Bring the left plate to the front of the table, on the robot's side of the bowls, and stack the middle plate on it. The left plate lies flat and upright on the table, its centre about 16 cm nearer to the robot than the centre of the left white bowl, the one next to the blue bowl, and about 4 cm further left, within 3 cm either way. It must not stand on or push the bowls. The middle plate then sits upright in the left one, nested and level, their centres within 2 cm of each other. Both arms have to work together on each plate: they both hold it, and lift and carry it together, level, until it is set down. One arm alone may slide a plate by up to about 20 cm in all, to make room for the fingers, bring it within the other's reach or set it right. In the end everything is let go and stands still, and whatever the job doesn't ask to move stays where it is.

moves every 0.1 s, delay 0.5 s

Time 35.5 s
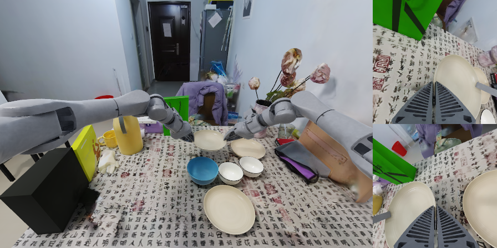C529 R554622424455576548587549503003e598559307 L509622421543578545587450503003e421526323 E500530

R499498501
R499498500
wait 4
R500494494 L501493494
R501487487 L501486488
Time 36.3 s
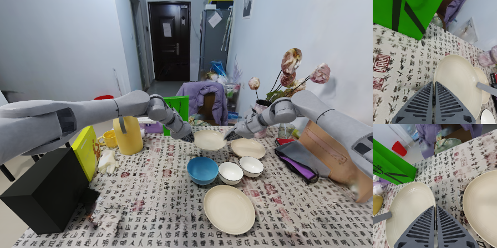C529 R554621424455575548587549503003e599559307 L509622421543578544587450504003e420527323 E500530

R503491474 L503488475
R505497465 L504493467
R504504468 L504498470
R504506467 L504500470500501499497
R505506464499501500498 L505500466
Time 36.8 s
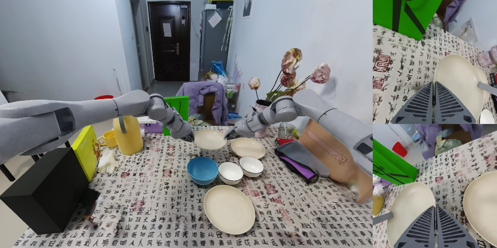C529 R554618423455575548587550503003e600559306 L509620420543578545587450504003e419526322 E500530

R505507463 L505501466
R505508463 L505501465
R505507461 L505500464
R505507463 L505501466500501500497
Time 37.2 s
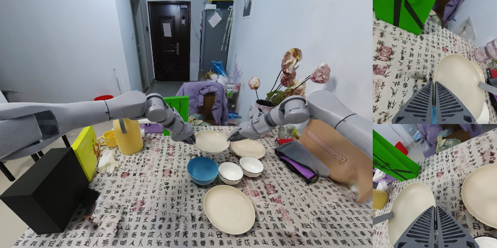C529 R555615412455575549587550504003e609561296 L510617409543578545587450503003e411527318 E500530

R505508462499501500498 L505501465
R505508460 L505501464
R504509467 L504502471
R503510470e508497474 L503502474499501500497
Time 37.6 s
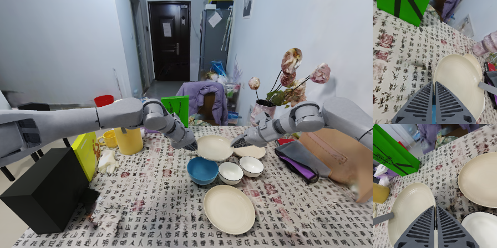C529 R557615399455575549587550503003e618562283 L512617396544578545587450503003e405528314 E500530

R503507470e506499473 L504500474
R502515466497501500497 L502502473e495495496
R502516469497501499497 L502502475e496494497
R503512474e498511479 L503497482
